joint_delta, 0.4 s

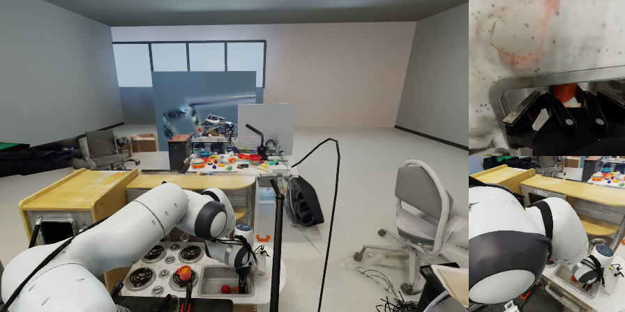R joints -30 75 2 -80 -5 156 -114, 570 -304 -51, -1 0 -100, -100 3 1, 44. Camera -281 -329 884, 95 7 -30, 8 -100 0

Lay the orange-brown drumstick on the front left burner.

R501472500471500501502460
